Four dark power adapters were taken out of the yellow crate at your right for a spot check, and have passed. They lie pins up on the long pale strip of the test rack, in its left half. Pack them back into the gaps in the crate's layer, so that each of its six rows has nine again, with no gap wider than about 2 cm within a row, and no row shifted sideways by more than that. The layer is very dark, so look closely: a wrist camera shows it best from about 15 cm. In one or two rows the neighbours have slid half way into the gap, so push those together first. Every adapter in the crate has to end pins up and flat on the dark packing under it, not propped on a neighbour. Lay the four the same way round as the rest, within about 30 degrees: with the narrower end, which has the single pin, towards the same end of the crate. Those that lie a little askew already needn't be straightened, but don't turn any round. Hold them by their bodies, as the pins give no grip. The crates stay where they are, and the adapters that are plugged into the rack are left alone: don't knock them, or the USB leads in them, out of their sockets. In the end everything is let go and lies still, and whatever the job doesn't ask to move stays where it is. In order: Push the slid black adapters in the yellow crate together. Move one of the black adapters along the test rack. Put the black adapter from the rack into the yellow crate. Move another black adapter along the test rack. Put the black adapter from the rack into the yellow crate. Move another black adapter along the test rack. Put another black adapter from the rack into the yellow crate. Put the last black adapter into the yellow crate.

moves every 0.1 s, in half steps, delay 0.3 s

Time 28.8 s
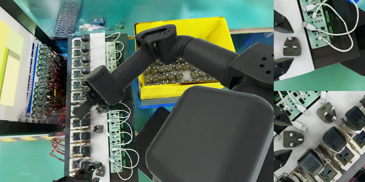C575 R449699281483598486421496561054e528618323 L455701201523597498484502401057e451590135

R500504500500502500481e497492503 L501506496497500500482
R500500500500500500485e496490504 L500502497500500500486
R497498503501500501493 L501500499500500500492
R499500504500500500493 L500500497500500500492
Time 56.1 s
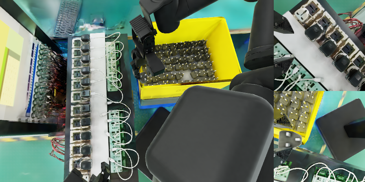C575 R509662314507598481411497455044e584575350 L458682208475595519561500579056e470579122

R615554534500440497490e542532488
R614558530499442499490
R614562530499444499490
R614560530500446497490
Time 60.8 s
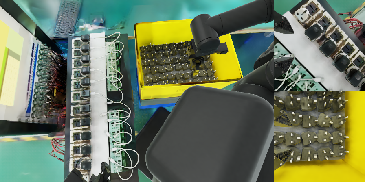C575 R582695336523597501511499401050e619585337 L458682208475595519561500579056e470579122

R504412513e506426489
R506428511e503438489
R506462506
R504492501
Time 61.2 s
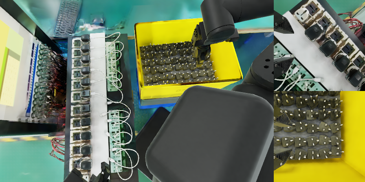C575 R580676340520598502510500400050e623577334 L458682208475595519561500579056e470579122

hold
hold
hold
hold
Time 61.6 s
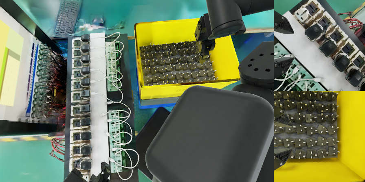C575 R580669341521598503511500401050e623571333 L458682208475595519561500579056e470579122

hold
hold
hold
hold
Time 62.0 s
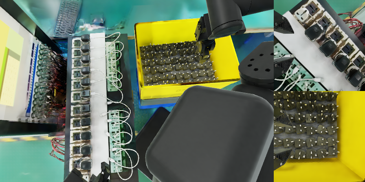C575 R580669341521598503511500401050e623571333 L458682208475595519561500579056e470579122

hold
hold
hold
hold
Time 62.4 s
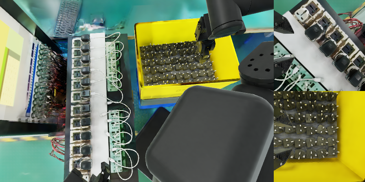C575 R580669341521598503511500401050e623571333 L458682208475595519561500579056e470579122

hold
hold
hold
hold
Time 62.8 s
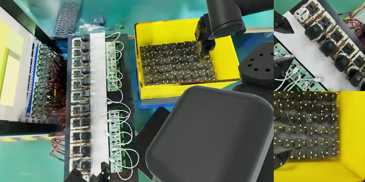C575 R580669341521598503511500401050e623571333 L458682208475595519561500579056e470579122

done
